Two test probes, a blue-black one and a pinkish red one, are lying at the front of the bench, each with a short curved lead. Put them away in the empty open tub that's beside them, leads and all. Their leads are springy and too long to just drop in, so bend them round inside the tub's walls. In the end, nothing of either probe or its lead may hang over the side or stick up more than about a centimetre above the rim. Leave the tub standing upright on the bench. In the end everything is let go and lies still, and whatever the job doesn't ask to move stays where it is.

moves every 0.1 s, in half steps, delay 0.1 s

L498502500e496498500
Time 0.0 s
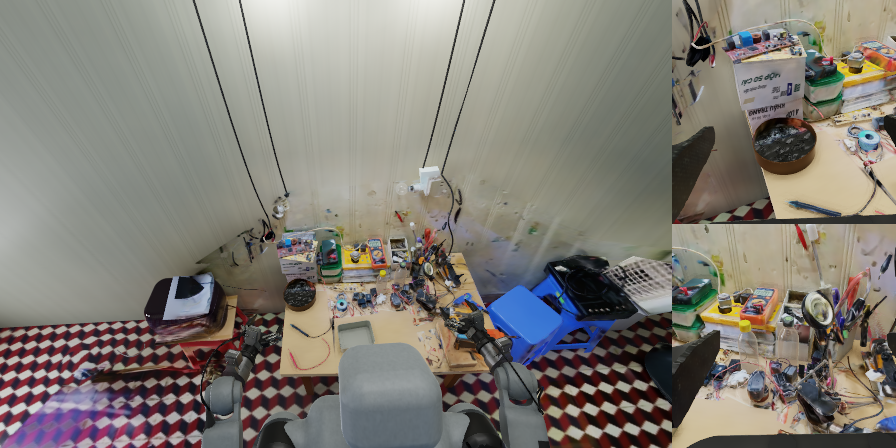C545 R593745390475524594597500526101e611759235 L431751380526531591596497474101e425758228

L494512501498502504500e484490500
L488524501495506507500e468478500
L482538502491510511500e450464502
L474548501490512515500e438452503
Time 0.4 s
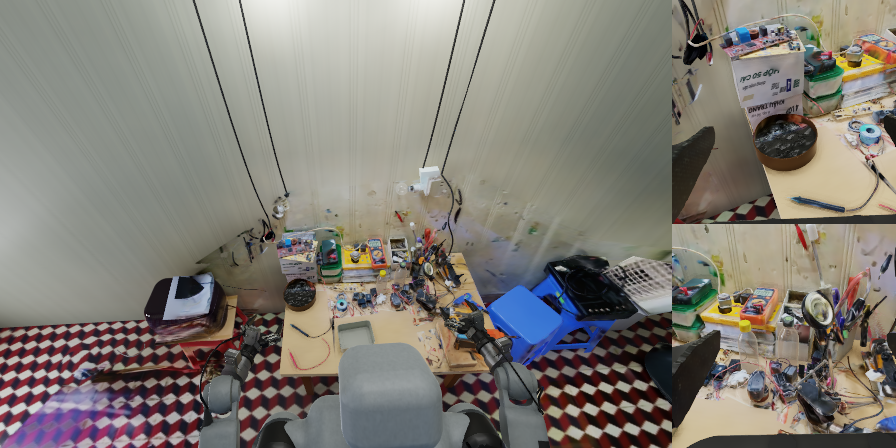C545 R593745390475524594597500526101e611759235 L430754381528533590596500470101e421755228

L468558502488514517500e428440506
L460564501486518520500e419428515
L456568501484520522500e412418524
L450570502483522524500e410408537
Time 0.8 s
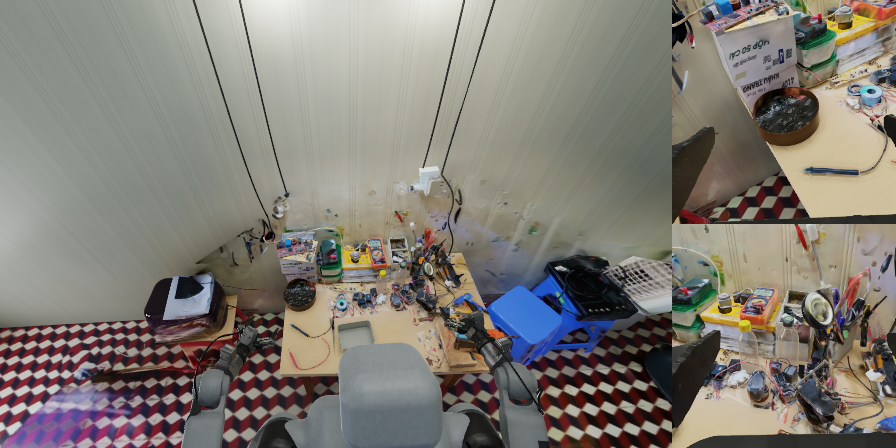C545 R593745390475524594597500526101e611759235 L425763382534544583591509459101e406742231

L452572501481526526500e411400552
L448570504481530526500e415394568
L450568506481534528500e421392586
L451566510479534529500e431392600
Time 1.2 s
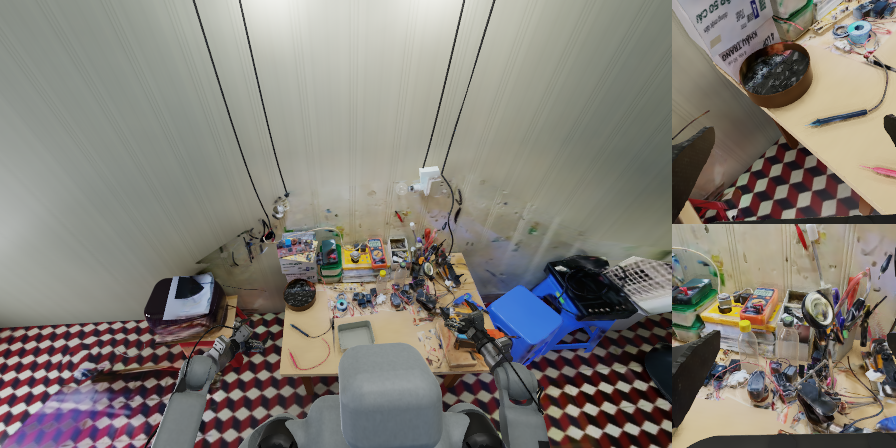C545 R593745390475524594597500526101e611759235 L416776383541559569577519439101e389722243

L459562515479536529500e443396617
L468558520481540528500e457404632
L479556525481544528500e474414644
L487554528481546526500e489426654
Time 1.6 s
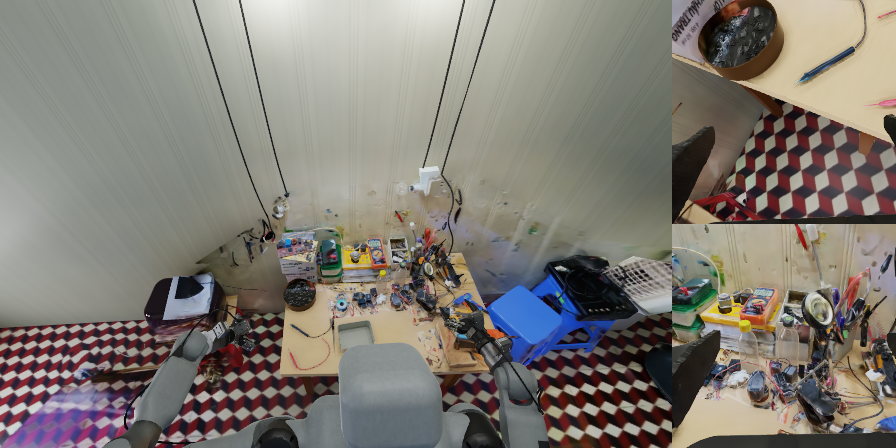C545 R593745390475524594597500526101e611759235 L410787389545577545547523415101e378700271

L502552532483548524500e506442658
L510552533482546522500e522454659
L524552535482546520500e538470657
L538552534484548518500e550486651
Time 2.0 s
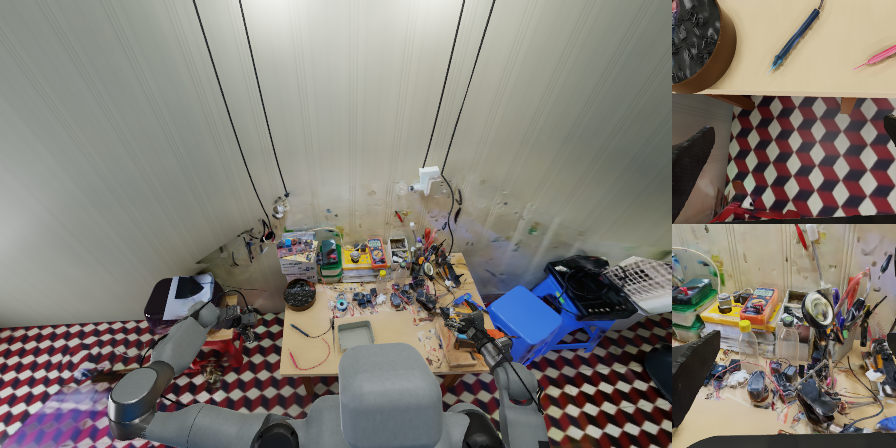C545 R593745390475524594597500526101e611759235 L415796396543588519510516402101e382690302

L550552533486548516500e561498642
L558552530487546514500e567508629
L563550525489544511500e573518614
L565546521489540509500e574524600
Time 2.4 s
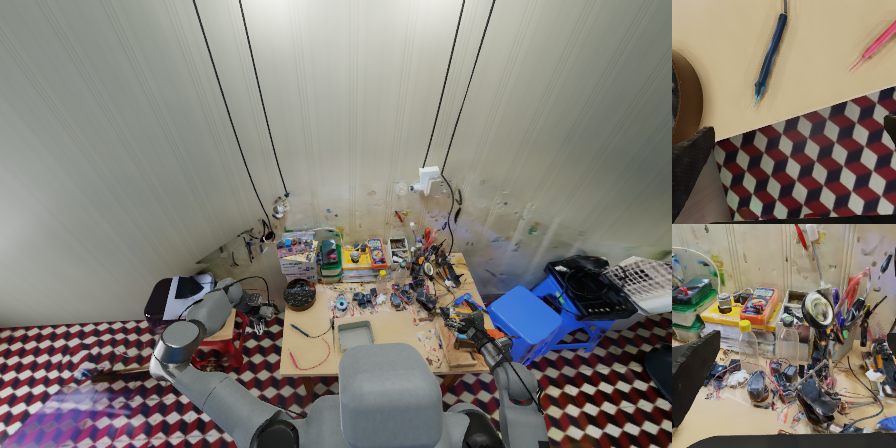C545 R593745390475524594597500526101e611759235 L426805403539592499479508403101e392690327

L564542515491536507500e572526586
L564538513493532507500e566526571
L555534508493526505500e559526556
L547528505494522503500e549524543
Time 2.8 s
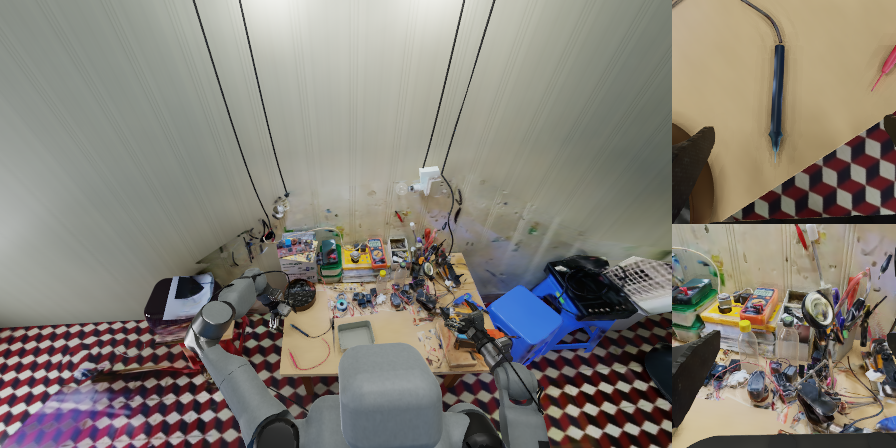C545 R593745390475524594597500526101e611759235 L442813406531593482452499412101e407695344

L533520504498516502500e535516528
L518512502498508502500e520508516
L506504501e509504507
hold
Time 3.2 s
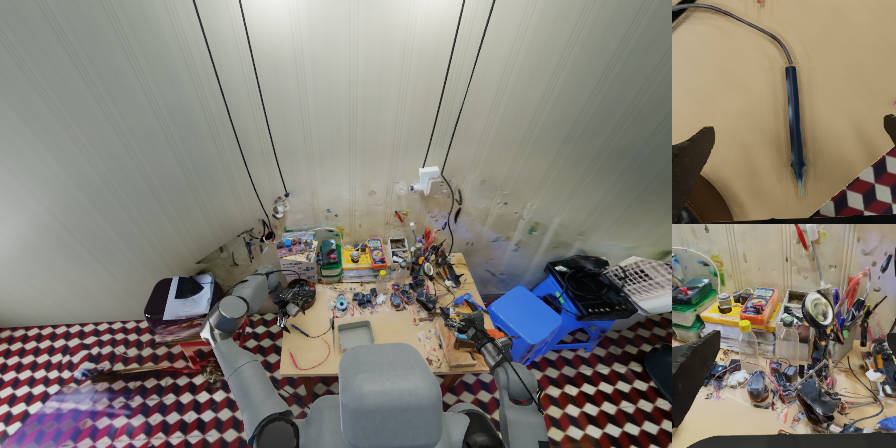C545 R593745390475524594597500526101e611759235 L447816407529593478446497416101e413697349

hold
hold
hold
L504506500500500500460
L506512497500500498460
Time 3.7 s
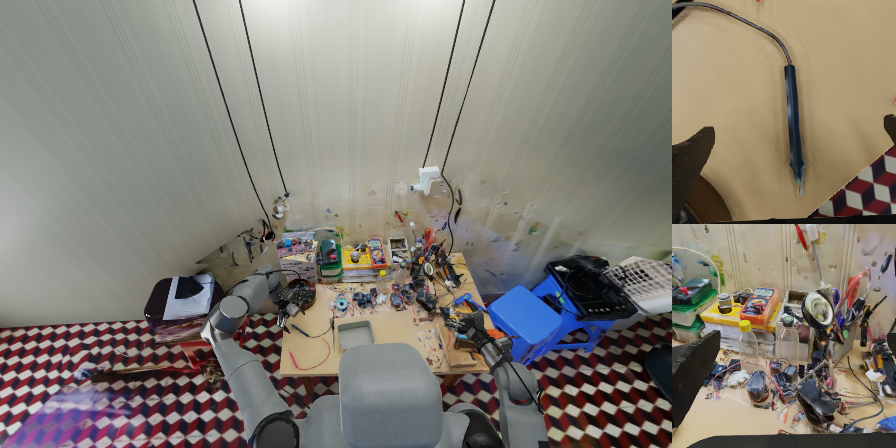C545 R593745390475524594597500526101e612759235 L447816407529593478446497416092e413698349

Re521476492 L507520495500500498460
Re529470489 L509526495500498500462
R498506498 L512530497500498500468
L509534495500500500479
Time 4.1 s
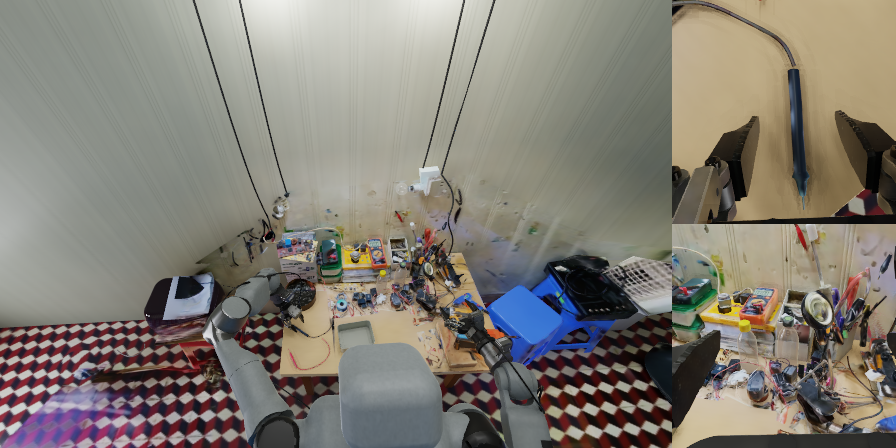C545 R593745390475524594597500526101e614756234 L449821406530593479447498415037e414701350

L504536496500500500490
Re529466491 L500536498
Re535460488 L498526498
R500504498 L498516500
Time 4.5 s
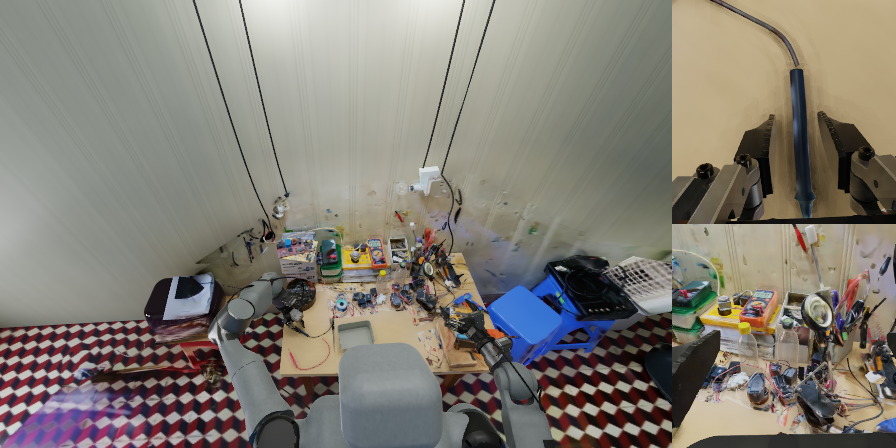C545 R593745390475523594597500526101e616754233 L450826405530593479447498415027e416704350

L498506500502500502473
L498504500502500502473
L500500496500500500483
L496500498500500500490
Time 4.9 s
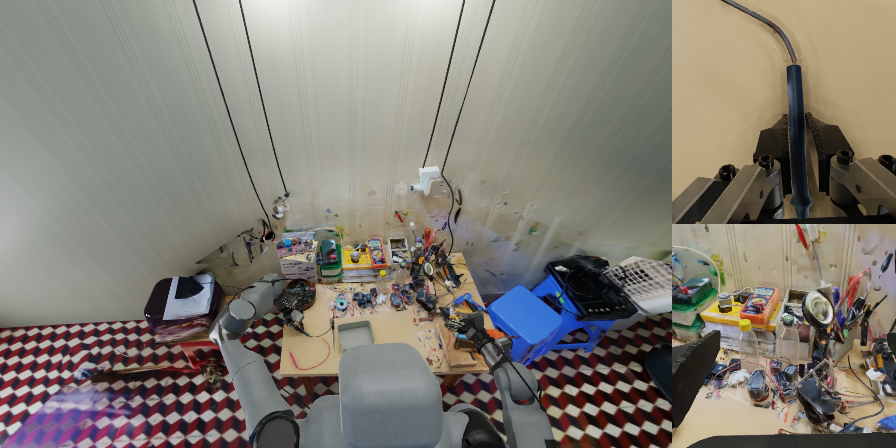C545 R593745390475524594597500526101e617752233 L450828406530593479447498415011e416705351

L496500498500500500490
L496500498500500500490
R494506501500496500500 L498494498
R488512503500492498500 L500490498
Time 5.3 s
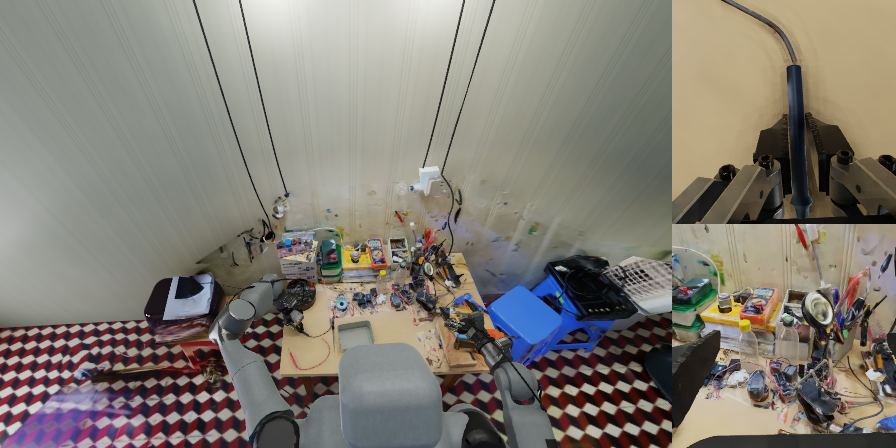C545 R592745390474523594596500526101e619751233 L450828405530593479447498415011e416704350

R480528504498484496500e540472512 L504478498
R472536505495476494500e551466520 L503468494498498500490
R466552506493470493500 L508452485498494500490
R463556510495468493500 L514440480498490502490
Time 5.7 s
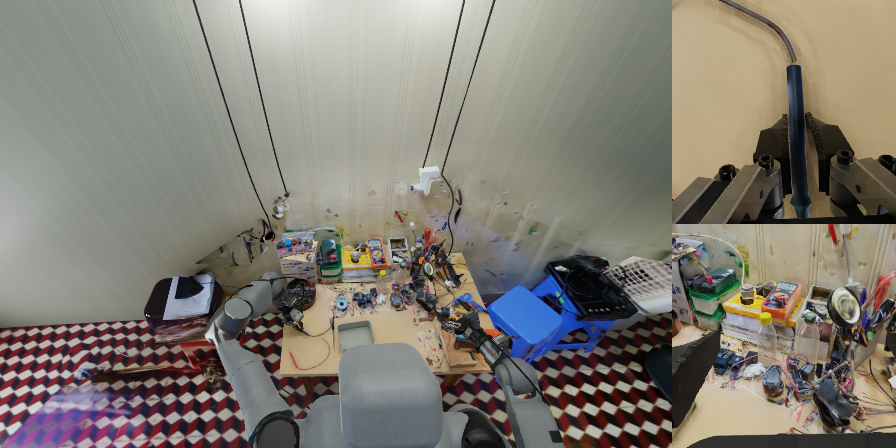C545 R586751390459526587590497543101e627746238 L450822404530593480450497414011e413699348

R465556510495468493500 L521434473498488502490
R467552510495470493500 L525432469496488500490
R479538508495480494500 L519450474498490500490
R475540509495478494500 L521454473498488502490
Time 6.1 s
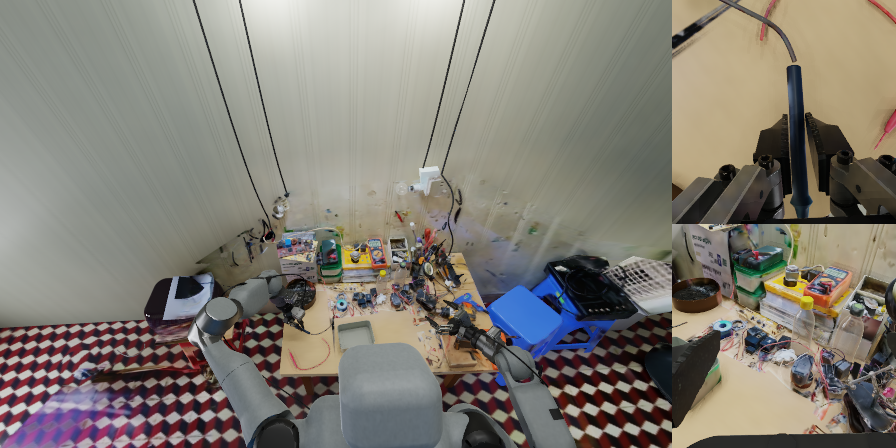C545 R579759391444530578580494560101e636742247 L453811400530593481457495410011e407690344

R465548508497470492500 L528448465496482502490
R479536508497480494500 L525460473496488500490
R477540509495478494500 L529470475496488500490
R462548506495468493500 L535470468496482502490
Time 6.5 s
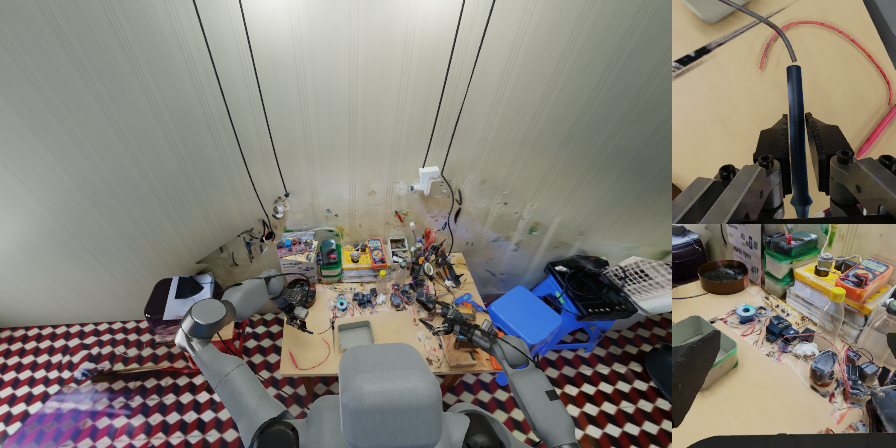C545 R572767392431534564566492575101e643737260 L457802394530594482469491405011e403683338

R461556512495464491500 L546474467496480502490
R461556512495464491500 L550484466496480502490
R461556512495466491500 L552492466496482502490
R459554515495466493500 L555494468494480503490
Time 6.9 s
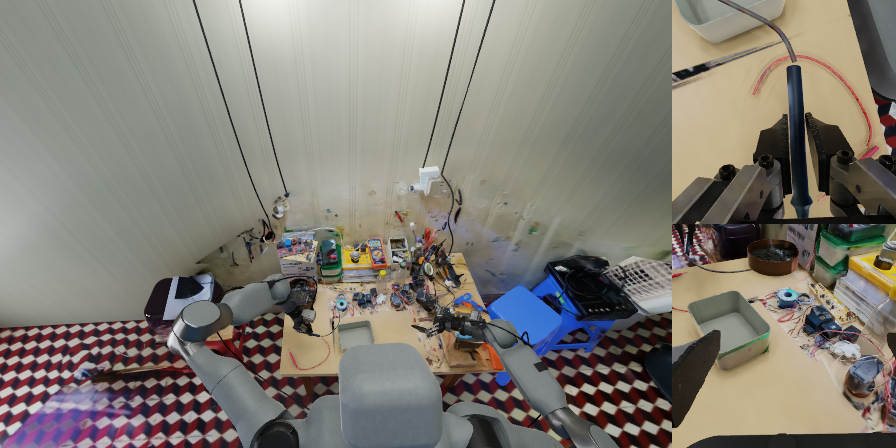C545 R564778392419542542543491590101e647736279 L466799387530594484485488402011e401681336

R458550517497466492500 L555494468494480503490
R458548519497466492500 L555496470496482504490e498506498
R458548519497464492500 L557496467496482504490
R458548519497466492500 L558496465496480500490
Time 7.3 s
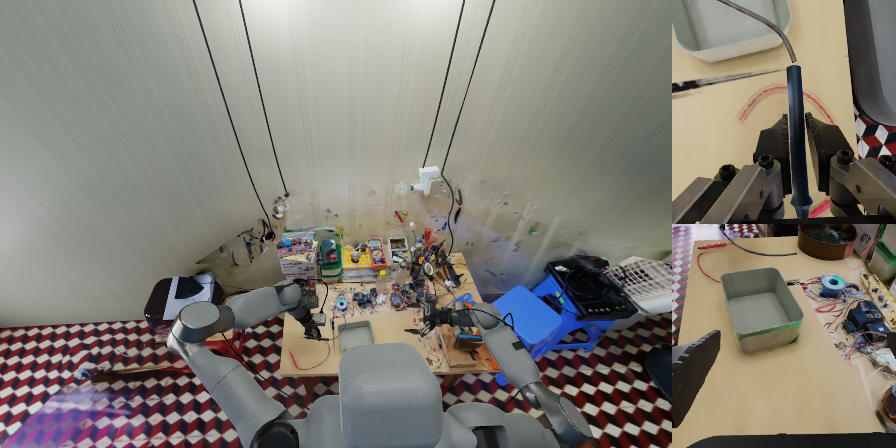C545 R556789393414547518516492598101e640746298 L476798382529595486502485401011e401680336

R458548519495466493500 L554496466494480503490
R458548517495466493500e450504608 L554496466494480503490e520486516
R458550519497466492500e448492609 L557496467496482502490e527478521
R461554514495466491500 L546498467496482504490
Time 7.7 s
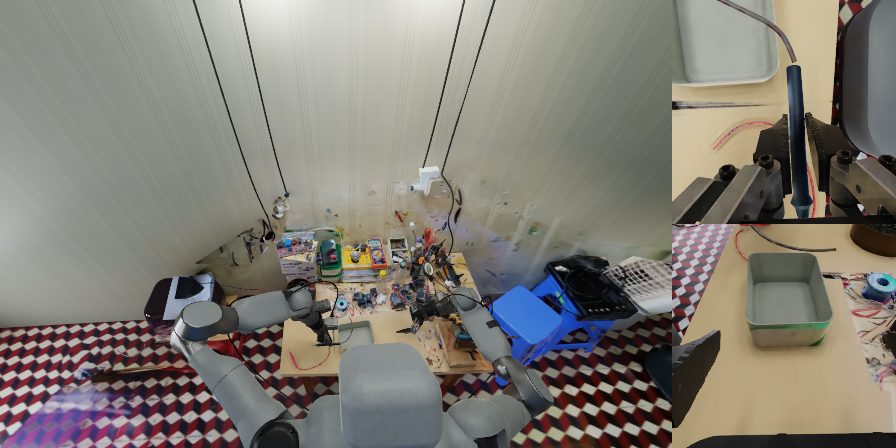C545 R548799395415552494489494599101e629749318 L487798376529595488519482403011e403680338

R475532513495480494500 L528500479496490502490
R481526512497484494500e479462565 L530498480496494500490e526476517
R483534508497480492500e479442577 L530498482498488502490e535466520
R479536506497478492500 L526498483498490504490
